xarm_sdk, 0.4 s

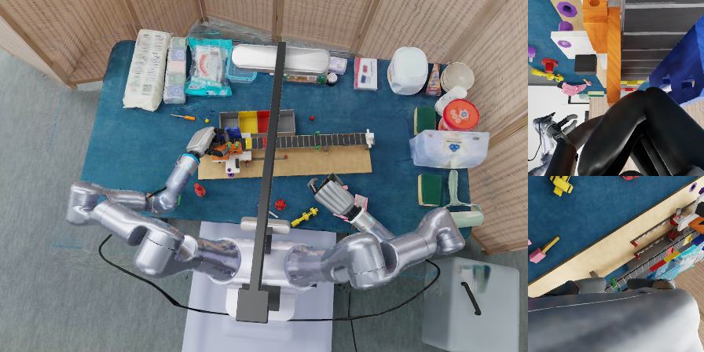R 270 -161 158, 58 31 -75, 15 87 47, 25, tips -11 100 117, -23 128 134, -28 81 85, -45 82 78, -63 85 73. L 375 146 141, 11 -86 -49, 99 12 1, 7, tips -6 95 112, 14 110 142, 16 84 79, 34 89 74, 51 87 66. Camera -70 -10 1304, 29 3 -96, 9 -100 0
right.set_servo_cartesian([270.4, -160.9, 158.3, 147.9, 27.3, 154.2])
right.set_gripper_position(205)
right.move_thumb(-11.2, 99.6, 117.3)
right.move_index(-23.4, 128.1, 133.9)
right.move_middle(-28.1, 81.5, 85.1)
right.move_ring(-45.1, 82.5, 77.7)
right.move_little(-63.1, 85.3, 72.6)
left.set_servo_cartesian([375.1, 146.0, 140.7, 178.9, 60.4, 95.8])
left.set_gripper_position(58)
left.move_thumb(-6.4, 95.3, 112.1)
left.move_index(14.3, 110.0, 142.1)
left.move_middle(16.3, 83.9, 79.2)
left.move_ring(34.1, 89.5, 73.7)
left.move_little(51.4, 87.5, 66.3)

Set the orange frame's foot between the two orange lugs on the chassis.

right.set_servo_cartesian([270.3, -160.9, 158.2, 147.9, 27.3, 154.2])
right.set_gripper_position(257)
right.move_thumb(-11.1, 99.9, 116.8)
right.move_index(-23.4, 127.7, 133.8)
left.set_servo_cartesian([379.1, 114.1, 139.9, 179.3, 60.2, 96.3])
left.set_gripper_position(0)
left.move_thumb(-6.3, 95.3, 112.3)
left.move_index(14.3, 110.1, 142.2)
